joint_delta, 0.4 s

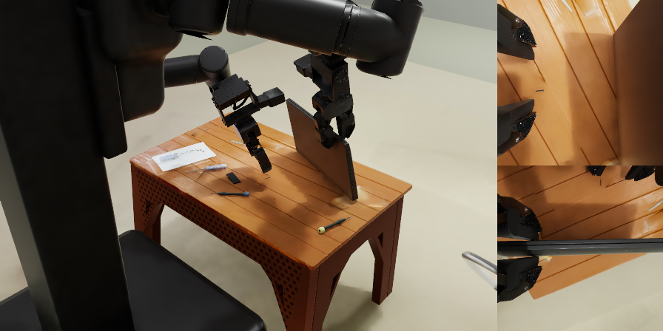R joints -74 -57 90 -119 -56 68 -3, 441 -220 168, 36 8 -93, 87 -38 31, 25. L joints -23 11 -44 -90 65 69 49, 380 -23 40, 32 -16 -94, -46 -89 -1, 60. Camera -545 -827 800, 62 58 -53, 68 -74 0

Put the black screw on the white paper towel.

R500500500500500500500493 L505484482531506449517501
